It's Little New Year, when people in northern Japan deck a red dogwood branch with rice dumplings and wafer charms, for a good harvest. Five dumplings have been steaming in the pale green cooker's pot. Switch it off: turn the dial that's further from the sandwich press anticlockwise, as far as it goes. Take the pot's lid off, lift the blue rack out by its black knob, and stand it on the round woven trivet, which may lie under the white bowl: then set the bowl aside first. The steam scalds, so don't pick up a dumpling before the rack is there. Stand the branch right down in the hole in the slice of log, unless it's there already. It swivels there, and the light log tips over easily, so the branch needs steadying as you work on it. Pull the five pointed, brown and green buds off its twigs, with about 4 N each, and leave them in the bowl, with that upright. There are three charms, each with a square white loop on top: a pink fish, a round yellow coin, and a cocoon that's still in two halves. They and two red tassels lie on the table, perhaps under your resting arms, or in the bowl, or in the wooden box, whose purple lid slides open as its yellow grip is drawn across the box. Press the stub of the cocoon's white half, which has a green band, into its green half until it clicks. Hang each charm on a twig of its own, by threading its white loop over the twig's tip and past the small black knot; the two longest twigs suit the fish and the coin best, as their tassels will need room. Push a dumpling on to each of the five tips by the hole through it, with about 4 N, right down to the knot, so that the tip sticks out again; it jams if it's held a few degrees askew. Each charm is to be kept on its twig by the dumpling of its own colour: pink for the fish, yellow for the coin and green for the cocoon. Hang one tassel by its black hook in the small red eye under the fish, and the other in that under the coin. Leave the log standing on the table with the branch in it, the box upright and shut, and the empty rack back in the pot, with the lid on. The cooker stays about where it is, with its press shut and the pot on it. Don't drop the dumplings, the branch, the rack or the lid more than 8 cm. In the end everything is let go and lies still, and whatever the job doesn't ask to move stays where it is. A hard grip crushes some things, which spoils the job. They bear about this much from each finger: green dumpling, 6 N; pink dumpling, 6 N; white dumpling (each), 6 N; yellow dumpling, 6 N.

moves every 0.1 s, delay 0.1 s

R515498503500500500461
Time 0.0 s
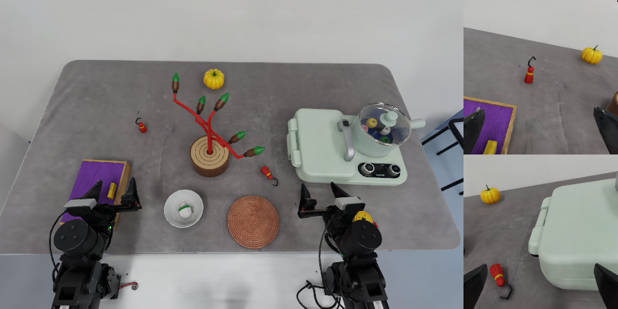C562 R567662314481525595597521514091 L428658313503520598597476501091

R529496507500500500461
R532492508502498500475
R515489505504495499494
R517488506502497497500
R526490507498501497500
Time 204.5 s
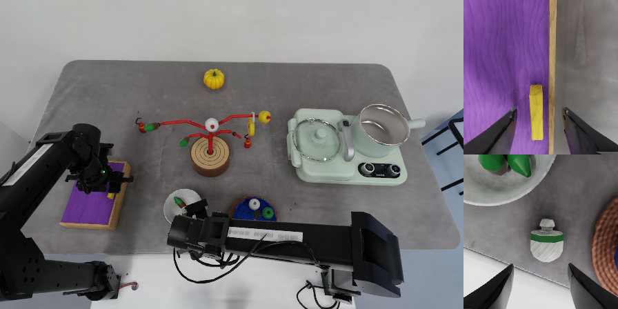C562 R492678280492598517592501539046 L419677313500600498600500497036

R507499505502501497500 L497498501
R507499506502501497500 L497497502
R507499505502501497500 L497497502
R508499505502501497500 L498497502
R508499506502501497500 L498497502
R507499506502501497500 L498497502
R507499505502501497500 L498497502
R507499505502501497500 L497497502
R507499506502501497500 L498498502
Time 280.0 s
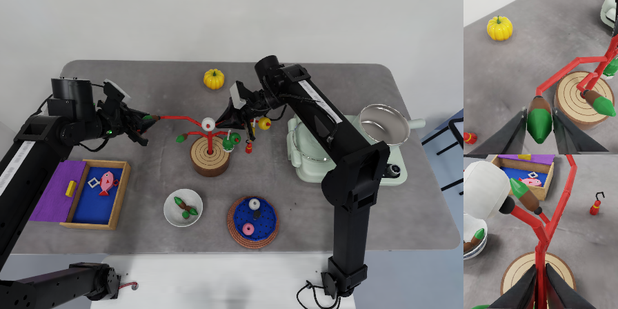C562 R495642349419556484481499598008 L453631344553562558575498434019

R503515501499501495494 L487483486
R503515502499501495494 L487483487
R503515502499501495494 L487483487
R503514501499501495494 L496498479500503501500
R503515502499501495494 L505515472498506503500
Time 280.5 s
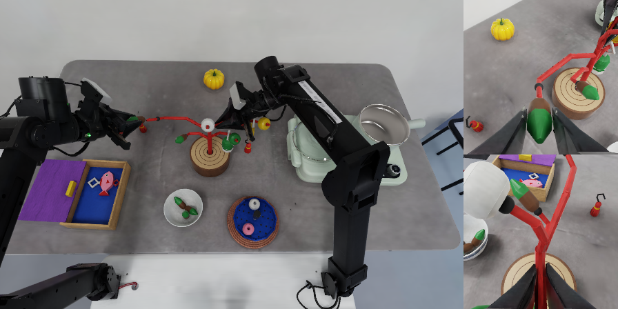C562 R494642349419556484480499598008 L447624337553562558575498433019

R503515502499501495494 L507517479497506503500
R503515501499501495494 L510519482497508504500
R503515501499501495494 L513524481498510504500
R503515502499501494494 L516529477497512505500
R502514501499501494494 L516528477497514506500
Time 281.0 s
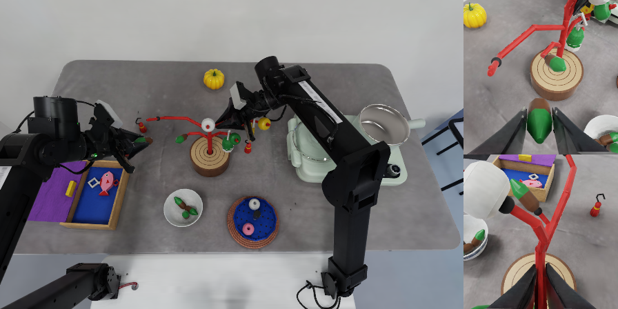C562 R495642349418556484480499598008 L452632327557567548565498424019

R503515501499501494494 L515528477497515507500
R503515501499501494494 L511524481498512506500
R503515501499501494494 L511525481498512506500
R503515501499501494494 L513527480498514507500
R503515501499501495494 L510524483498512506500
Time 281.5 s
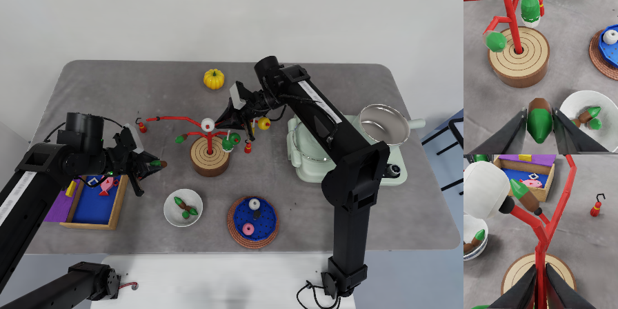C562 R494642349419556484480499598008 L460644317561573531546499411019

R503515501499501495494 L510524482498511506500
R503515501499501495494 L512527480498512507500
R503515501499501494494 L512526481499512506500
R502515501499501494494 L511528483499511506500
R502515501499501494494 L512529482499512506500
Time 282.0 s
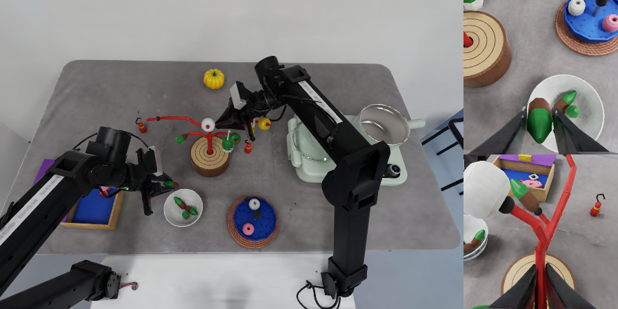C562 R494642349418556484480499598008 L467655308560579515527498404019

R503515501499501494494 L510528483499510505500
R503515501499501495494 L507527489501505503500
R503515501499501495494 L505526495
R503515502499501494494 L504523498
R502515501499501494494 L502514500
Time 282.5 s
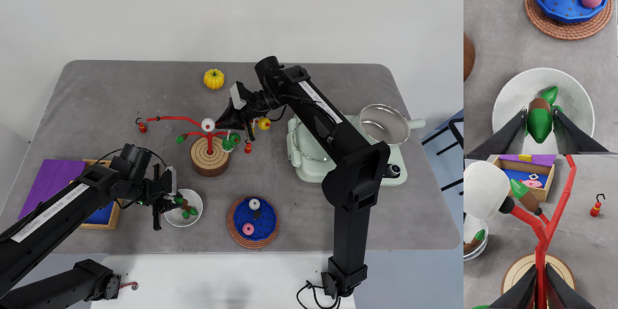C562 R494642349418556484480499598008 L472667301558581507515498401019

R503515501499501494494 L500512501
R503515501499501494494 L500513501
R503516501499501494494 L499515500
R503516501499501494494 L499512501
R503516501499501494494 L499510501
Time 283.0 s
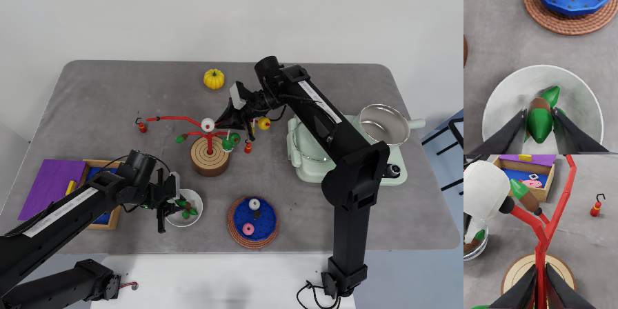C562 R494642349419556484480499598008 L473672301558581508515499401019

R503516501499501494494 L499510501
R503516501499501494494 L499511500
R503516501499501494494 L499511500
R503516501499501494494 L499507500
R503516501499501494494 L498504501
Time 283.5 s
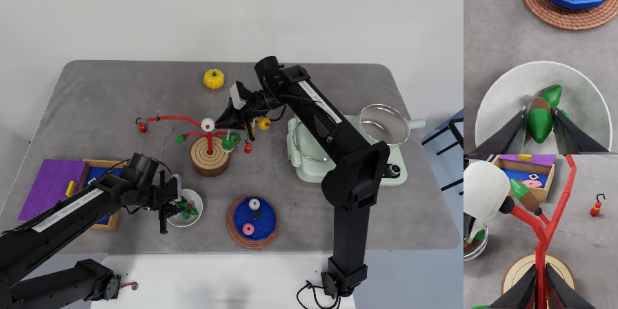C562 R494642349419556484480499598008 L473676301558581508515499401019

R503516501499501494494 L498503500
R503516501499501494494 L498503500
R503516501499501494494 L497503500
R503516501499501494494 L497503500
R503516501499501494494 L497503500
R503516501499501494494 L497503500
R503516501499501494494 L497503500
R503516501499501494494 L498502500
R503516501499501494494
R503516501499501494494
